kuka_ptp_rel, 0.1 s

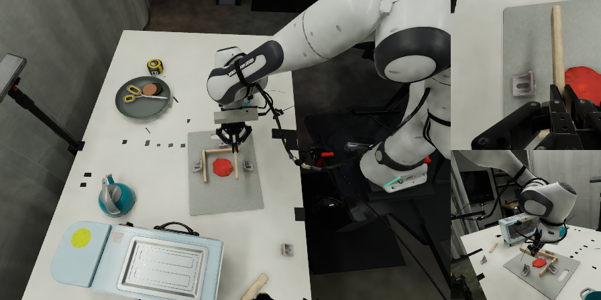R joints -2 30 -21 -116 46 119 38, 514 -105 112, -4 52 -85, 100 -2 -6, 10. Camera 585 343 930, -4 -48 -88, -100 8 0

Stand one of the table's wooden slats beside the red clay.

PTP_REL {A1 -0.36, A2 0.91, A3 0.42, A4 0.21, A5 0.81, A6 0.44, A7 -0.82}
GRIP(0.4)
